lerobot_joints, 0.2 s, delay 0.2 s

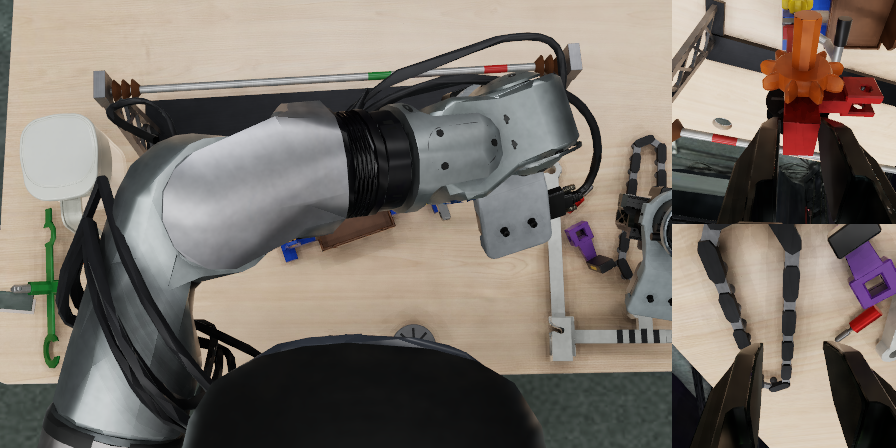R joints -44 -57 54 33 -87 -38 14, 264 -292 54, 26 -5 -96, 18 98 0, 32. L joints -119 8 -103 23 -9 12 -71, 295 -74 233, 26 8 -96, -33 94 -1, 20. Camera 109 20 821, 18 0 -98, 2 -100 0
{"right_j1.pos": -44.4, "right_j2.pos": -57.1, "right_j3.pos": 53.8, "right_j4.pos": 32.5, "right_j5.pos": -87.0, "right_j6.pos": -38.0, "right_j7.pos": 14.3, "right_grip.pos": 39, "left_j1.pos": -118.6, "left_j2.pos": 7.5, "left_j3.pos": -102.6, "left_j4.pos": 23.2, "left_j5.pos": -8.9, "left_j6.pos": 11.5, "left_j7.pos": -71.1, "left_grip.pos": 25}

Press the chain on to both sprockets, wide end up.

{"right_j1.pos": -46.9, "right_j2.pos": -51.0, "right_j3.pos": 56.4, "right_j4.pos": 43.7, "right_j5.pos": -91.7, "right_j6.pos": -36.1, "right_j7.pos": 8.0, "right_grip.pos": 40, "left_j1.pos": -118.4, "left_j2.pos": 7.3, "left_j3.pos": -102.6, "left_j4.pos": 23.6, "left_j5.pos": -8.9, "left_j6.pos": 10.1, "left_j7.pos": -71.2, "left_grip.pos": 0}
